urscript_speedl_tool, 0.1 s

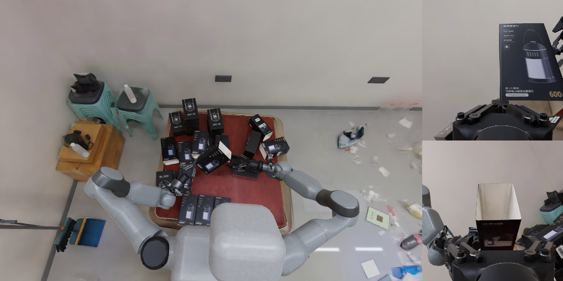R 120 1077 452, -98 4 18, 17 50 85, 89. L -46 1103 473, 58 -5 82, 70 55 -46, 1. Camera 1368, 2 88 48, 100 -2 0

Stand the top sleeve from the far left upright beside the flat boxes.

speedl(in_tool([-0.004, 0.001, 0.095, 0.00, 0.00, 0.00]), a=5) # right
rq_move(0) # right
speedl(in_tool([0.000, 0.000, 0.000, 0.00, 0.00, 0.00]), a=5) # left
rq_move(255) # left
